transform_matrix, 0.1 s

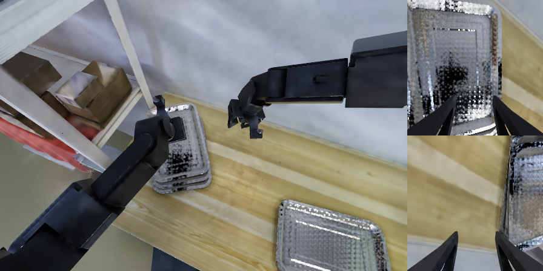R 558 -85 127, -3 26 -96, -11 96 26, 47. L 527 118 129, 45 -18 -88, 12 -96 26, 47. Base. Camera 221 24 647, 50 1 -87, -1 -100 -1
right matrix: -0.993 -0.110 -0.032 0.558 -0.114 0.958 0.261 -0.085 0.002 0.263 -0.965 0.127; gripper: 0.047
left matrix: 0.887 0.115 0.448 0.527 0.215 -0.960 -0.179 0.118 0.409 0.256 -0.876 0.129; gripper: 0.047
base: 0.000 0.000 0.000

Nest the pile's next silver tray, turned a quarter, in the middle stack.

right matrix: -0.993 -0.110 -0.032 0.558 -0.115 0.958 0.262 -0.085 0.002 0.263 -0.965 0.127; gripper: 0.048
left matrix: 0.887 0.114 0.448 0.527 0.213 -0.960 -0.179 0.118 0.410 0.254 -0.876 0.129; gripper: 0.048
base: 0.002 0.002 0.020
